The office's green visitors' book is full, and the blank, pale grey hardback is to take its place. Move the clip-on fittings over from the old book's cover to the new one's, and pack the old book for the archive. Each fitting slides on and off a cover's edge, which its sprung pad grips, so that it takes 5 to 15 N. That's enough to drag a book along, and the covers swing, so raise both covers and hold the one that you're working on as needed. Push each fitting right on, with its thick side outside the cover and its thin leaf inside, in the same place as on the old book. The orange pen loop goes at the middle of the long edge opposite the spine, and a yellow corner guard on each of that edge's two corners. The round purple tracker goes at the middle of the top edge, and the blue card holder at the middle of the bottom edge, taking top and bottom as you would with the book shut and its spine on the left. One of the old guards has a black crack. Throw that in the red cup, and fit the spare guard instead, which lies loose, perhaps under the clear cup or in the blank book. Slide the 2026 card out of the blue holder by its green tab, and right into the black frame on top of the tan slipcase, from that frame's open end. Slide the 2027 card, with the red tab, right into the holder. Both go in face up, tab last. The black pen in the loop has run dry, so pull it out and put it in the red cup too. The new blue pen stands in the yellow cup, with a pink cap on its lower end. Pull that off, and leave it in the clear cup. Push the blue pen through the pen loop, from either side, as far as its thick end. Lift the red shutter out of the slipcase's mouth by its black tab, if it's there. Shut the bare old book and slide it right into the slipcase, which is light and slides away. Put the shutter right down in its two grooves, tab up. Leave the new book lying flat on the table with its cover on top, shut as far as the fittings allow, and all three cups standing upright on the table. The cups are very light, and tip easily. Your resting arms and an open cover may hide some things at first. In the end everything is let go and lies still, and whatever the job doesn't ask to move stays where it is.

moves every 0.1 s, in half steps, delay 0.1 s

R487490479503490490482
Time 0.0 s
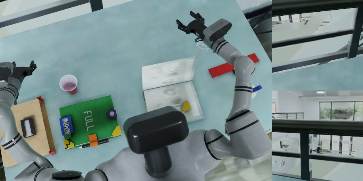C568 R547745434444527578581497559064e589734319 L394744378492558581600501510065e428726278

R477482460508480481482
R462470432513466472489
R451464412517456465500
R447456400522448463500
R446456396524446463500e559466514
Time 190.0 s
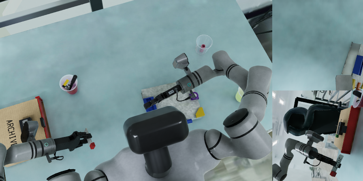C568 R508754341413508451499598518037e597712346 L462766318580550534536415540025e413708243

R495500496 L602460585548514465490
L601460581548510465490e564586572
L600460578546508464490e571578582
L585464565538506470490
L572466557533504474490
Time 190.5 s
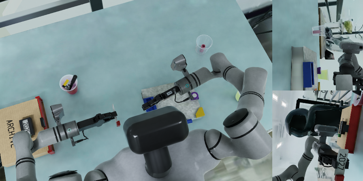C568 R508755341413507450498599516037e595714346 L483758336591513539514401501025e424726258

L550476542524502482490
L539482529517502486490
L518488516511500493490
L507494504
hold
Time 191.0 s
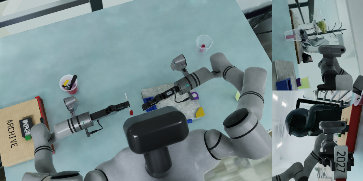C568 R508754341413507450498599516037e595714346 L493754344592495539502401484025e432731269

hold
hold
R484500491
R470502482
R461506476
R459508475
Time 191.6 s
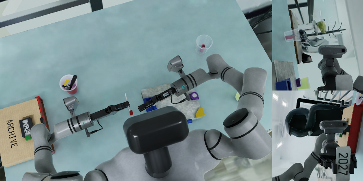C568 R503755339413507450498599517037e595714346 L493754344592495539502401484025e432731269

R467506477
R474504482
R486504490
R497502495
hold
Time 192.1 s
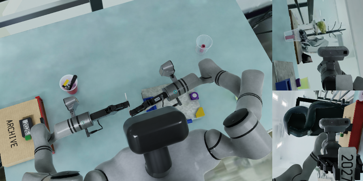C568 R497755335414507450498599517037e594716345 L493754344592495539502401484025e432731269

hold
R501502498500500500463
R500500500502500501463
R500500500502500501477
R500500500500500500482
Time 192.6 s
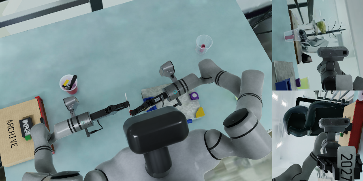C568 R497756335414507450498599517019e594716345 L493754344592495539502401483025e432731269

R500500500500500500482
R500500500500500500482
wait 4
L500500500500500500516
L500500500500500500516
L500500500500500500514
hold
hold
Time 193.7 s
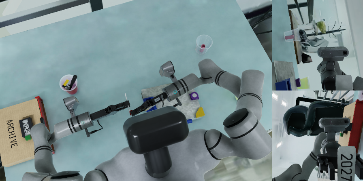C568 R497756334414507450498599517019e594716345 L493754344592495539501401484040e432731269

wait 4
L483500493
L469500486
R507504498501498490490 L455502484
R512506493503496478490 L451504481
R524510489505492462490 L461502484
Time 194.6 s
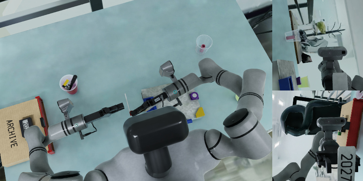C568 R497756334414511449503599516019e595713346 L487754341592495539501401484040e430729270

R531512488506490452490 L472500487
R536514490510492447490 L485500493
R537516488511494443490 L494500498
R536520490514494441490
R536522492515496444490
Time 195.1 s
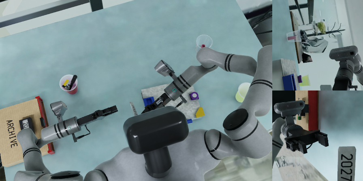C568 R506760329433550445548586519019e600691355 L482754339592495539501401484040e428728270

R534524491517498444490e448408532
R535526490517498444490e431420529
R533532489520496448490
R531534488521498446490
R527534485521498450490
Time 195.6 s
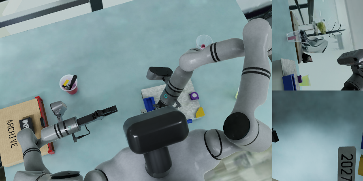C568 R516768325469583454586546524019e583668363 L482754339592495539501401484040e428728270

R526536483521498452490e381478499
R524532484519496460490e404502494
R521528487516496467490
R516520490511498476490
R511514493509498484490
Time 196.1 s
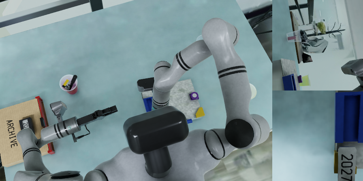C568 R522777321504595469597504526019e557663363 L482754339592495539501401484040e428728270

R505508497504498493490e487516500
Re503514503
hold
hold
hold
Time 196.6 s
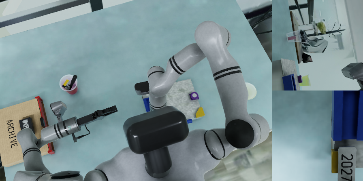C568 R523778321507595470596501527019e553665362 L482754339592495539501401484040e428728270

hold
R500502508500502500508
R497504516
R497502518
R495500515e522530509
R497502518e526538510
R500506521
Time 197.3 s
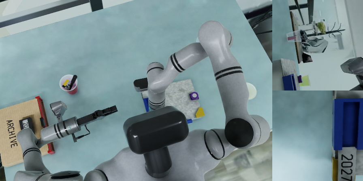C568 R522778325507595471597501526019e556668363 L482754339592495539501401484040e428728270

R499502510
R499500502501500498508
Re504510501
Re506508502
hold
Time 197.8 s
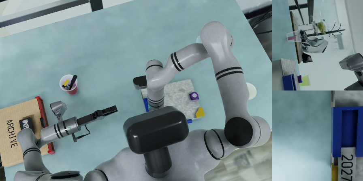C568 R522778327508595471597500526020e557671364 L482754339592495539501401484040e428728270

hold
hold
R498500514
R494502527
R491502531e520528504
R491502529e520534504
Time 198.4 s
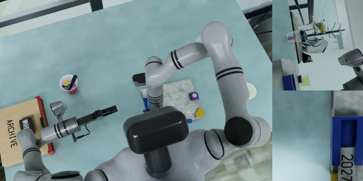C568 R521779330508595471596500526020e558673364 L482754339592495539501401484040e428728270

R495504530
R493502529499502502500
R494502525
R494502525
R496500522e504520499
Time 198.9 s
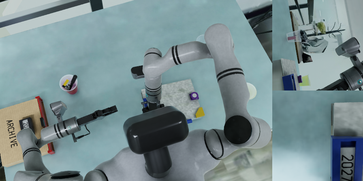C568 R519779338507595470597501526020e560678365 L482754339592495539501401484040e428728270

R495500515e504520499
R500502506
R501502504
R501502504
R499502504
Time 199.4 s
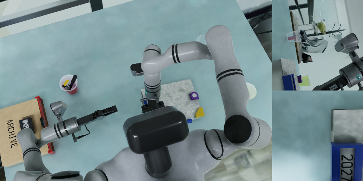C568 R518779339507595470597501525020e561680365 L482754339592495539501401484040e428728270

R499500504
R501500504
R501500504
R499500504
R499502504
R499502504502498501515
R499500504502500501515
R499500502500500500510
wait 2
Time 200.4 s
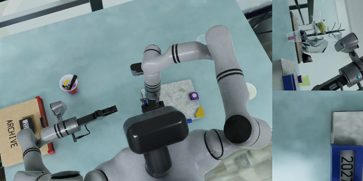C568 R518779340507595471597501525034e561680365 L482754339592495539501401484040e428728270

hold
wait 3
R500476508
R497452516
R527432533
R563424542
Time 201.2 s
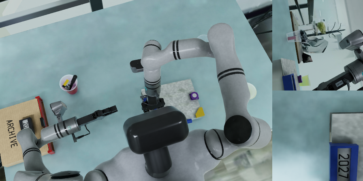C568 R519773342507595470597501526034e563676365 L482754339592495539501401484040e428728270

R587426549
R594430549
R585442543
R571450534
R551464524
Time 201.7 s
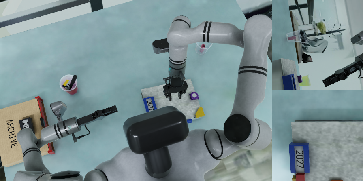C568 R539756353507595470596501526034e581664364 L482754339592495539501401484040e428728270

R537476517e532494491
R519488508e518504497
R509498505
hold
hold
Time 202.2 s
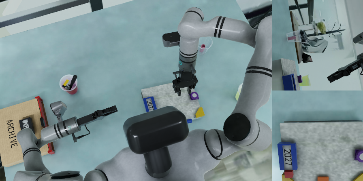C568 R545751355507595470597501526034e587662362 L482754339592495539501401484040e428728270

hold
hold
hold
hold
hold
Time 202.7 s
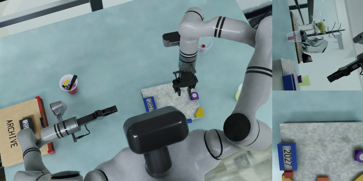C568 R545751355507595470597501526034e587662362 L482754339592495539501401484040e428728270

hold
hold
hold
hold
hold
